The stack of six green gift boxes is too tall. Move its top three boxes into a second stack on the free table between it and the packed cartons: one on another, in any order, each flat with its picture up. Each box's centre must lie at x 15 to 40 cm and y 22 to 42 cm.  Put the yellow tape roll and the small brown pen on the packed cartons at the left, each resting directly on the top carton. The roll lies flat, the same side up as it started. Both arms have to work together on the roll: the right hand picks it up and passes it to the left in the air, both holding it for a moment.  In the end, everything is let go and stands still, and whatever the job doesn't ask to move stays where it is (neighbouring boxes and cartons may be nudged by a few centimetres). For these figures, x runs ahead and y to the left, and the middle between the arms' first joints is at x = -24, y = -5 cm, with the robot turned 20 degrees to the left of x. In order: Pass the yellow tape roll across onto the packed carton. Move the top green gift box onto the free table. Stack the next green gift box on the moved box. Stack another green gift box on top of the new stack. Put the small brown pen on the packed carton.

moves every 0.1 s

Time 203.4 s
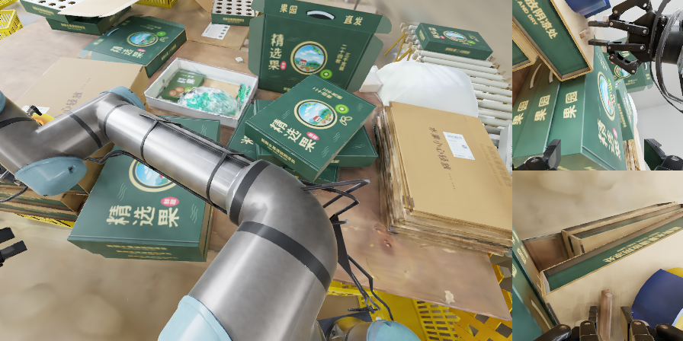C554 R384631346473589536414461532029 L391630296569528567539408498087

hold
hold
hold
hold
R501494498
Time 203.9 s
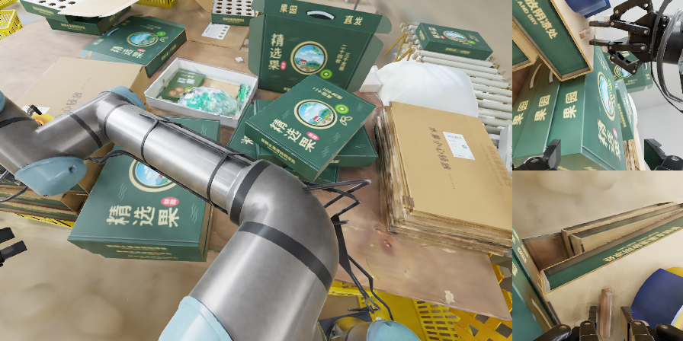C554 R384631346473589537414461532029 L391630296569528567539408498087

R502489496
R503489495
R504486494
R505483493
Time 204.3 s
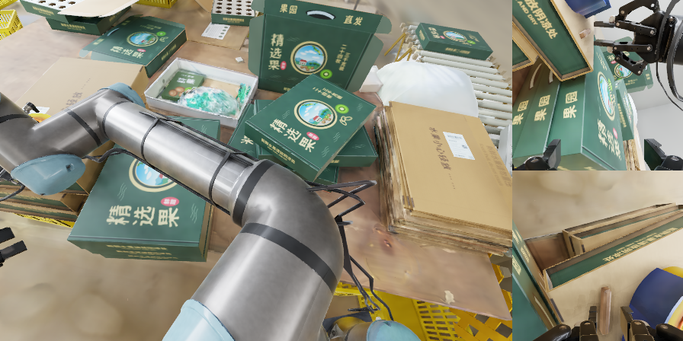C554 R385628345473589537414461532029 L391630296569528567539408498087

R505481492
R506480491
R506479491
R507478491
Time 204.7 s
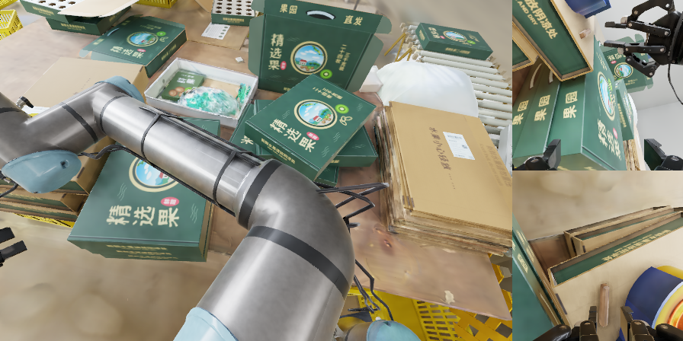C554 R386624343473589536414461532029 L391630296569528567539408498087

R507478491
R507477491
R506477491
R506477491
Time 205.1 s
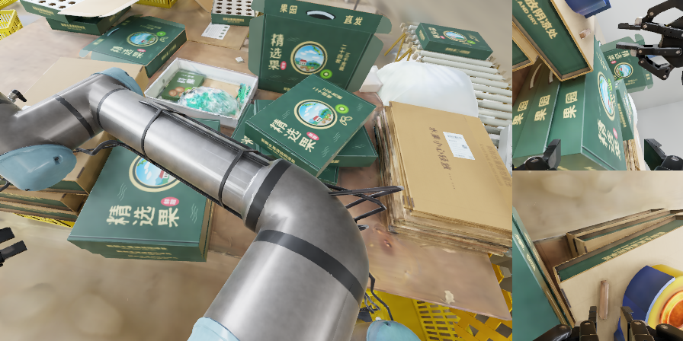C554 R388618341473589536414461532029 L391630296569528567539408498087

R506477491
R505482493
R504487495
R502492497
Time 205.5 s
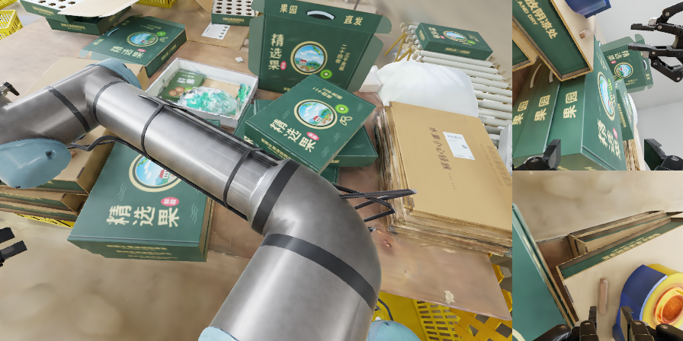C554 R389614339473589536414461532029 L391630296569528567539408498087

R501496499
R500498499
hold
hold
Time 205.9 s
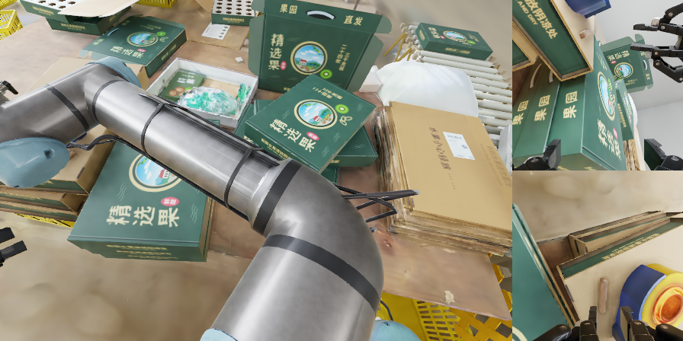C554 R389613339473589536414461532029 L391630296569528567539408498087

hold
hold
hold
hold
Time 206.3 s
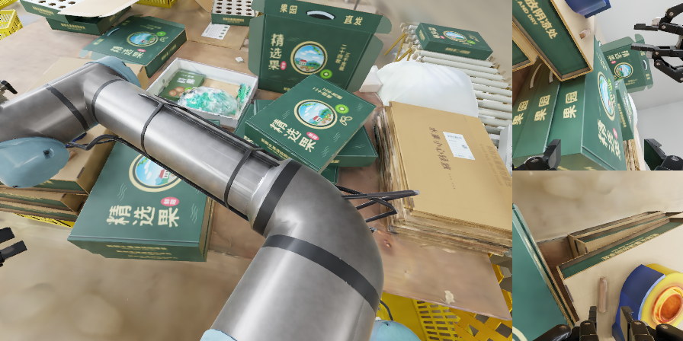C554 R389613339473589536414461532029 L391630296569528567539408498087

hold
hold
hold
hold
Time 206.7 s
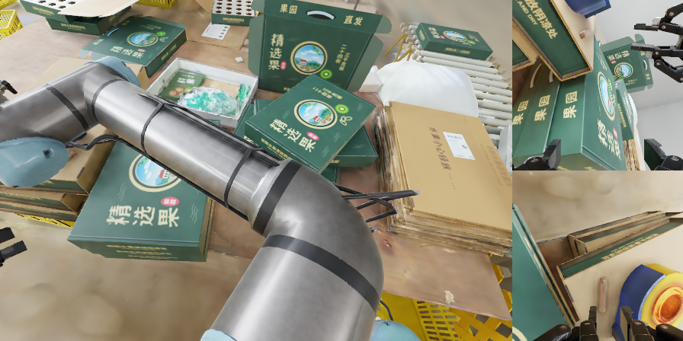C554 R389613339473589537414461532029 L391630296569528567539408498087

hold
hold
hold
